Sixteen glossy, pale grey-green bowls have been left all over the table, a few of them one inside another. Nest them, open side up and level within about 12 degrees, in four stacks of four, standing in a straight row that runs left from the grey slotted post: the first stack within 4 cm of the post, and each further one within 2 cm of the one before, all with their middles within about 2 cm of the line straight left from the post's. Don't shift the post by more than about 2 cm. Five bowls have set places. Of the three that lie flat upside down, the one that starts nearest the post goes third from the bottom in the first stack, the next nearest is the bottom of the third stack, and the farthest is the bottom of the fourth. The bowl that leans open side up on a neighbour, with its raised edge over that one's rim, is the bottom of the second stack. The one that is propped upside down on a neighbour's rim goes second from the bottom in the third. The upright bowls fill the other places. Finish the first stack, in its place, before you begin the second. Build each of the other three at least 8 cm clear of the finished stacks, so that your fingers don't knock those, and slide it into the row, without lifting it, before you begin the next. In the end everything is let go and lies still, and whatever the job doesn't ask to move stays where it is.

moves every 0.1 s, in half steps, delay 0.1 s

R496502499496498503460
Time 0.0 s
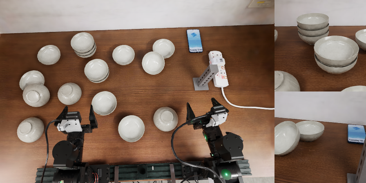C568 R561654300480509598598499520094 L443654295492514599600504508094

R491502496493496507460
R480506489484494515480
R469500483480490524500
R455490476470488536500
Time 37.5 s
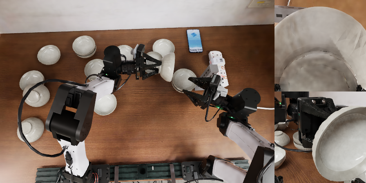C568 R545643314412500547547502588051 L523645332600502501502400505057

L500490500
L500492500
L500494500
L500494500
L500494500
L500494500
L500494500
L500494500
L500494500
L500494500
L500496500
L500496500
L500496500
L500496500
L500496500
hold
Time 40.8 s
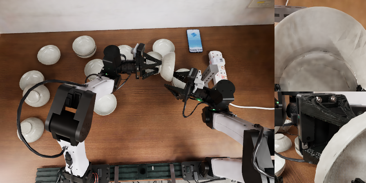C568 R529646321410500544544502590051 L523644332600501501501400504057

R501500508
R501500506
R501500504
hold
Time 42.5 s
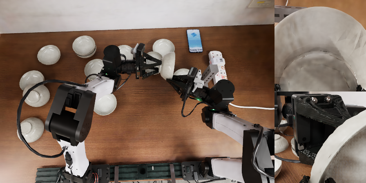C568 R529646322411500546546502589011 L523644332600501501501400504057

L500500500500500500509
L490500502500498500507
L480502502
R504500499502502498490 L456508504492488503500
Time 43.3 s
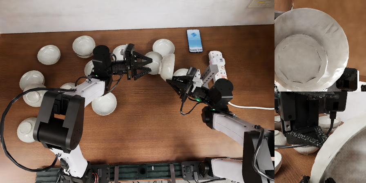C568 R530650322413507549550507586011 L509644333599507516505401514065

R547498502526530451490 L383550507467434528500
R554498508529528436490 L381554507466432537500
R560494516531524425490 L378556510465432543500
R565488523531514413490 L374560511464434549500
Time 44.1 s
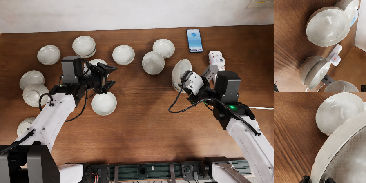C568 R546657321448562558553470579011 L471658330557564551520429567065

R558502520503468406490 L362538515459458566500
R556508518496462409491 L372544513458466560500
R554508517493456414491 L384556509457472555500
R550504515490456425491 L407556505463478543500
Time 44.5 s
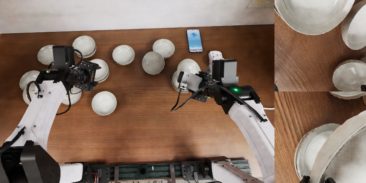C568 R553659321473586544521461589011 L454660330527586542524451584065

R545502514490458435491 L425546503470484534500
R535500512493464450491 L451536501478490522500
R526498509493470463491 L469532499484494513500
R518496507498480476491 L482530499487496508500
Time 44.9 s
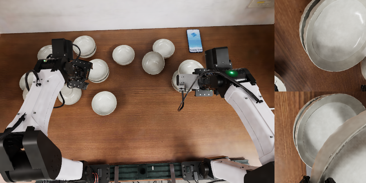C568 R558660322491594533494466594011 L446662331513592536525462589065

R509494506502486487491 L487530496489498504500
R505494503501492494491 L489530498488498502500
R500494502502494498491 L491532496488498502500
R498494502 L493526497490498502500
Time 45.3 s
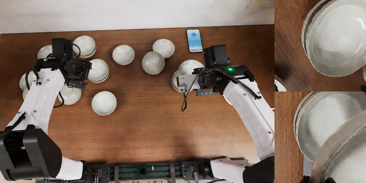C568 R559660323494594533489467594011 L445664331512593534525464590065

R498496500 L495514497
R498496500 L498504498
R498496500
R498496500
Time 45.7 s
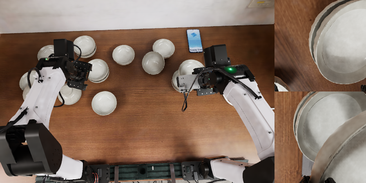C568 R559660323494594533487467593011 L444666331511594532525467591065

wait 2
R496516501498498500491
R494532503
R491552504496496501491
R492572499494496499491
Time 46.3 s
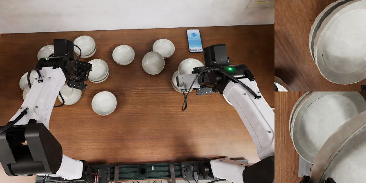C568 R558660326494593536486464592011 L444666331511594531525467591065

R494584487489496498491
R495580485490496500491
R497564484492498499491
R499554486492500499491
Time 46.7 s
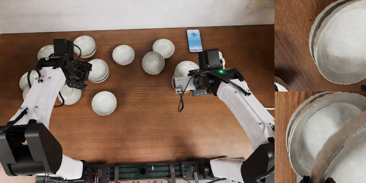C568 R558669326494594534484465592011 L444666331511594531525467591065

R499540486492500499491
R501532486492500499491
R501528486494500501491
R501526486
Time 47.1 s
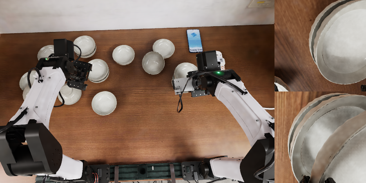C568 R557671326494594533484466593011 L444666331511594531525467591065

R501526484494500501491
R501526486494500501491
R500520488
R499512494
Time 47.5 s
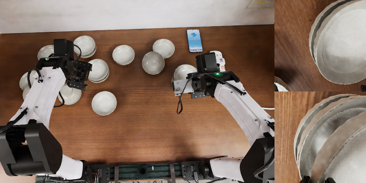C568 R558674324494595532484468593011 L444666331511594531525467591065

R499506496
hold
hold
hold
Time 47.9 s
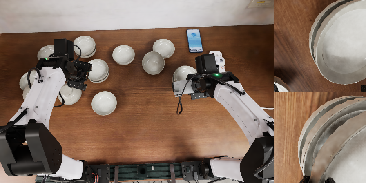C568 R557674324494595531484468593011 L444666331511594531525467591065

hold
R500500500500500500540
R500500500500500500540
R500500500500500500529
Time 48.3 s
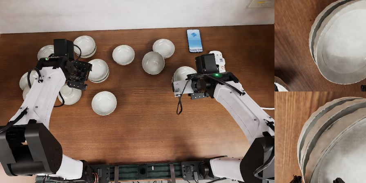C568 R557674324493595531484468593049 L444666331511594531525467591065

hold
R500498498
R502494498
R502486498
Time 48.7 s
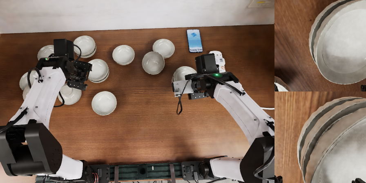C568 R557674324493595531484468593052 L444666331511594531525467591065

R502476498
R499460496
R496442501
R476428502508494501500
R457422500513488502500
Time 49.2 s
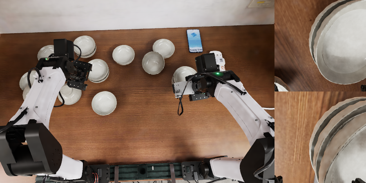C568 R557672322494596527483473595052 L444666331511594531525467591065

R423432490513478502500
R401444481511474502500
R375460472509468503500
R360470468509464503500
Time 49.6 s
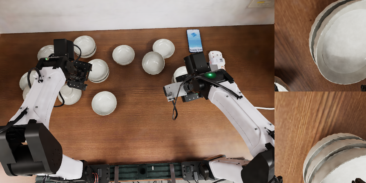C568 R541667317488596527467471590052 L444666331511594531525467591065

R351480464509462503500
R349490464508462501500
R348502469506464501500
R346504471506464501500
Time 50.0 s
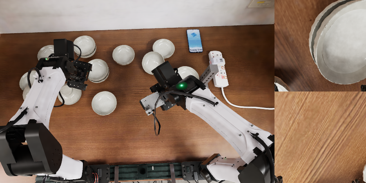C568 R514668308480595522444470577052 L444666331511594531525467591065

R347504473508464501500
R347502473508464501500
R362498476509468503500
R377496482509470503500
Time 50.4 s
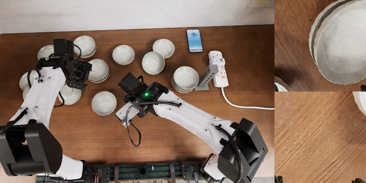C568 R488671301475595517428470562052 L444666331511594531525467591065

R407492490507476503500
R426490495507480503500
R457488500506488501500
R476486500504494501500
